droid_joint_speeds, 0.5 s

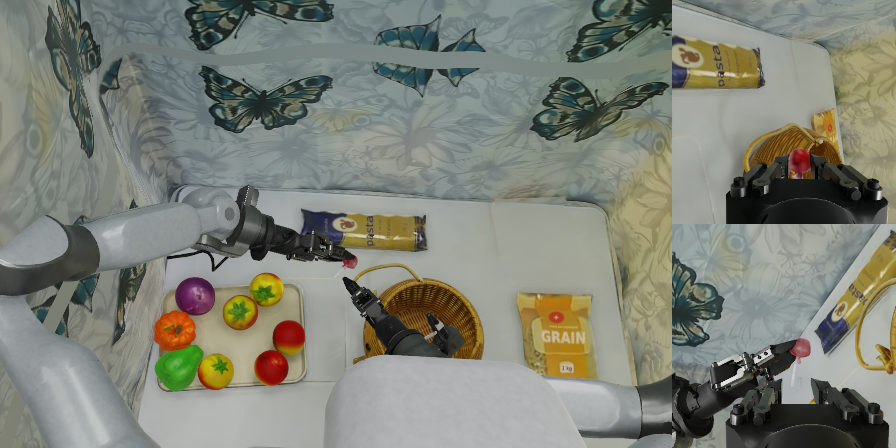R joints -8 35 -68 133 131 47 25, 412 10 227, 73 50 -47, -23 -47 -85, 34. L joints -37 -51 107 -85 -142 30 24, 477 19 205, 4 -83 -56, -15 -56 82, 25. Camera 18 34 1287, 44 1 -90, 5 -100 2

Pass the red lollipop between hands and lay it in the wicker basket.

[-0.05, 0.02, 0.06, -0.03, 0.06, 0.00, -0.04, 0.62, 0.00, 0.00, 0.00, 0.00, 0.00, 0.00, 0.00, 1.00]
